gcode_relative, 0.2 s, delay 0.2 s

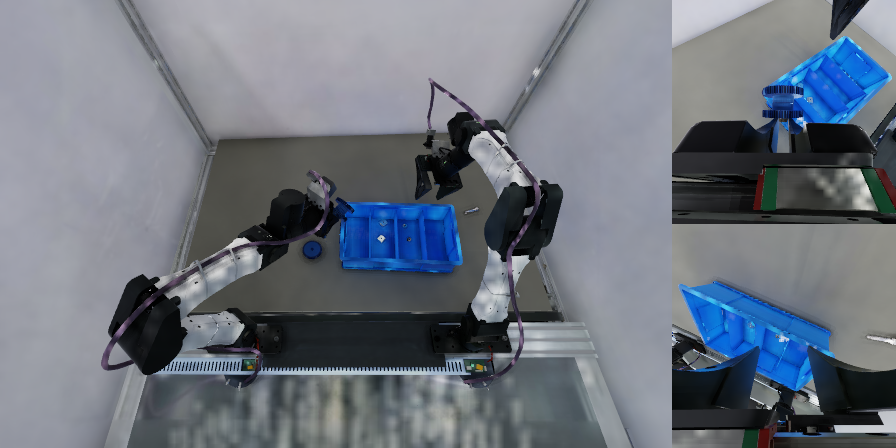R 394 -229 133, 13 37 -92, 22 -92 -33, 75. L 299 54 174, 63 -65 -43, -68 -73 11, 12. Camera -103 19 855, 48 4 -87, 0 -100 -4

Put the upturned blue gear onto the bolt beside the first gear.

T1 G91 G1 X3.5 Y-24.1 Z0.0 A-2.6 B-1.0 C-0.1 S74.8
T2 G91 G1 X-1.3 Y-5.7 Z-1.7 A1.9 B1.7 C4.0 S0.0
